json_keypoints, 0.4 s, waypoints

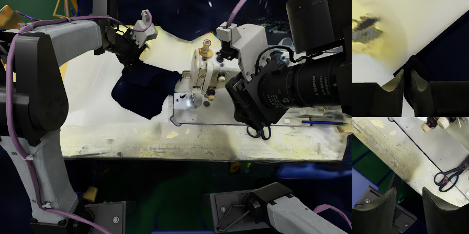R 201 -161 235, 39 29 -88, 65 -76 4, 36. L 516 91 30, 40 -50 -77, -88 -44 -17, 10. Camera 60 3 564, 38 -7 -92, -8 -100 4
{"right": {"points": [154.9, -195.5, 339.7, 183.0, -139.8, 233.4, 219.7, -182.7, 235.6]}, "left": {"points": [468.3, 150.9, 122.8, 503.1, 84.8, 27.7, 529.4, 98.0, 32.9]}}

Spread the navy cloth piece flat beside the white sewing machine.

{"right": {"points": [155.7, -134.0, 260.9, 171.3, -69.6, 158.8, 209.4, -86.6, 162.5]}, "left": {"points": [396.7, 175.8, 141.7, 444.3, 117.1, 48.0, 460.1, 129.1, 50.6]}}
